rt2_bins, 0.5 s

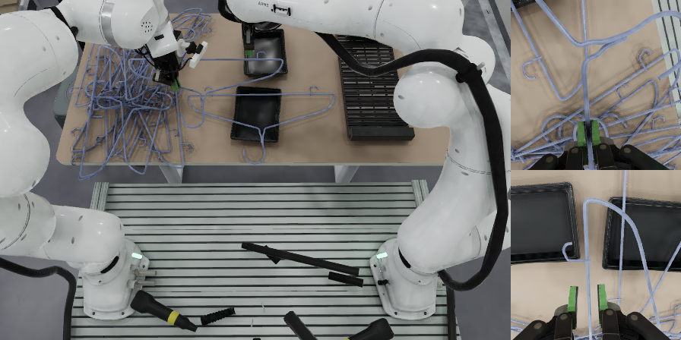R 542 28 169, 0 0 -100, -100 -1 0, 20. L 445 237 129, -11 -7 -99, -95 30 8, 4. Camera -192 7 945, 42 0 -91, 0 -100 0

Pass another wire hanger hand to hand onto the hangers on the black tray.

0 128 130 104 128 128 128 191 128 128 128 128 128 128 255
